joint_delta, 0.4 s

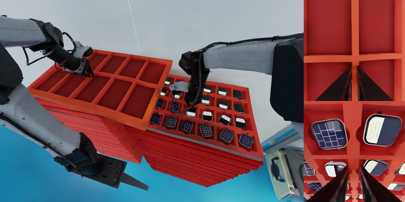R joints 40 143 115 -60 -4 -47, 360 14 -20, -2 9 -100, 100 -4 -3, 29. L joints 34 96 75 -49 15 34, 337 486 126, 41 -3 -91, -5 -100 1, 14. Camera -19 30 465, 57 27 -77, 27 -95 -14

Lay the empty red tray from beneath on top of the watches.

R495478510464506495499 L500500500500500500486
